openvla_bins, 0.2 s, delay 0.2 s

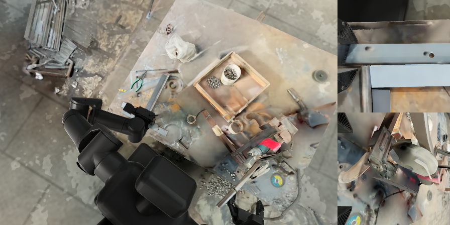R 363 363 988, 38 -59 71, 89 45 -10, 108. L -116 64 1278, 0 21 98, 48 -86 19, 43. Camera 1273, 0 -22 -98

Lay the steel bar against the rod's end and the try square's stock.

128 128 128 128 128 128 255 128 128 128 128 128 128 115
